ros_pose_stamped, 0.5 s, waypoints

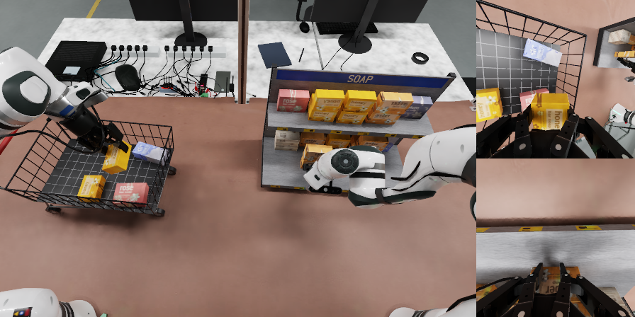R 548 -293 66, 43 -3 -90, 6 100 0, 35. L 455 391 313, -12 -44 -89, 1 -90 44, 60. Camera -6 10 1011, 54 1 -84, 2 -100 0
right_pose: {position: {x: 0.5478, y: -0.2933, z: 0.0663}, orientation: {x: 0.028, y: 0.974, z: -0.008, w: 0.223}}
right_gripper: {position: 0.0347}
left_pose: {position: {x: 0.4554, y: 0.3909, z: 0.3133}, orientation: {x: 0.972, y: -0.011, z: -0.061, w: 0.227}}
left_gripper: {position: 0.0601}

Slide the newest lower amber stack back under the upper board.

right_pose: {position: {x: 0.6123, y: -0.2924, z: 0.0601}, orientation: {x: 0.028, y: 0.969, z: -0.008, w: 0.245}}
right_gripper: {position: 0.0350}
left_pose: {position: {x: 0.4477, y: 0.3157, z: 0.3117}, orientation: {x: 0.958, y: -0.001, z: -0.034, w: 0.283}}
left_gripper: {position: 0.0198}
